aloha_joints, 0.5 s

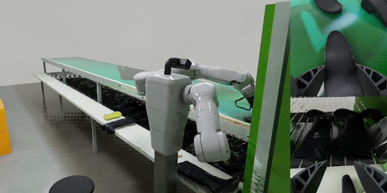R joints -156 -54 92 -136 39 11 -35, 241 -282 111, 76 -13 -64, -17 -99 0, 53. L joints -17 -111 16 -55 -143 40 33, 464 -314 346, 39 -42 -82, -73 -68 0, 58. Camera -867 -767 785, 65 72 -25, 75 -67 0
[-0.305, -1.945, 0.285, -0.956, -2.493, 0.701, 0.577, 0.65, -2.727, -0.937, 1.601, -2.379, 0.681, 0.185, -0.605, 0.59]

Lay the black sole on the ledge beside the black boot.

[-0.421, -1.824, 0.204, -1.142, -2.606, 0.696, 0.687, 0.19, -2.727, -0.937, 1.601, -2.379, 0.681, 0.185, -0.605, 0.60]
